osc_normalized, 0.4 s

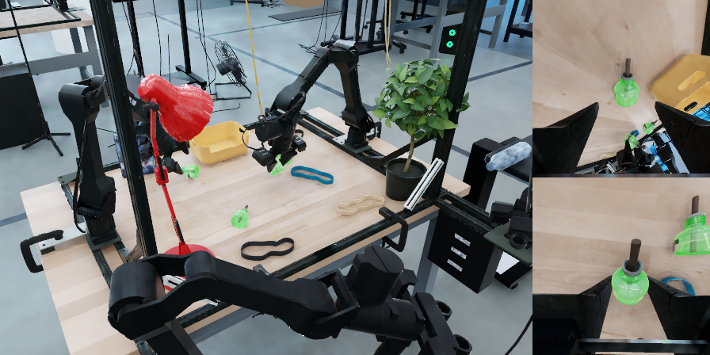R 1 -104 48, 25 7 -97, 13 -99 -4, 46. L 166 145 71, 1 -50 -86, 70 -61 37, 80. Camera -1011 598 784, 71 -46 -53, -55 -83 -1

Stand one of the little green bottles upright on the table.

[0.066, 0.029, 0.004, 0.045, -0.334, 0.048, 0.10, 0.000, 0.000, 0.000, 0.000, 0.000, 0.000, -1.00]
